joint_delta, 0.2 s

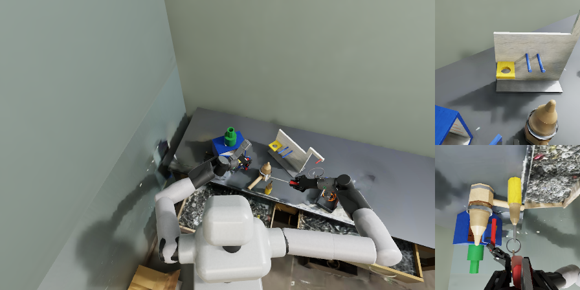R joints 47 108 -71 -99 -117 9 -62, 324 -365 213, 35 72 -59, -90 43 0, 18. L joints -59 16 71 -87 -67 44 11, 509 -161 170, 44 -66 -61, -83 -56 0, 16. Camera -161 42 1340, 56 -2 -83, -6 -100 -2

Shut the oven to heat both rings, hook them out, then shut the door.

R500500500500500500500482 L498476493532497499518484
